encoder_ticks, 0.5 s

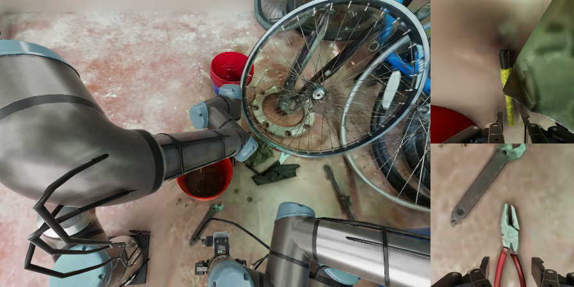R joints 157 -110 149 -130 -90 -112, -20 -19 59, 0 1 -100, -2 -100 -1, 56. L joints 37 -61 104 -117 -115 125, 328 -93 18, -49 -5 -87, 9 -100 0, 24. Camera 63 11 743, 44 -6 -89, -6 -100 3
3832,795,3747,574,1022,776,56,2466,1354,3231,722,739,3474,24

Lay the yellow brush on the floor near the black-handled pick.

3832,795,3747,574,1022,776,56,2466,1355,3232,725,736,3476,0
